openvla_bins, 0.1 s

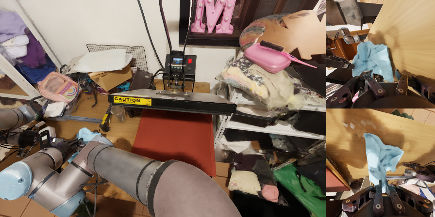R -364 140 668, -4 -11 99, -100 -4 -5, 13. L -497 168 784, 94 18 29, -33 28 90, 74. Camera 752, -5 -62 -78

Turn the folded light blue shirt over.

130 128 127 131 122 126 1 128 129 127 128 126 126 216
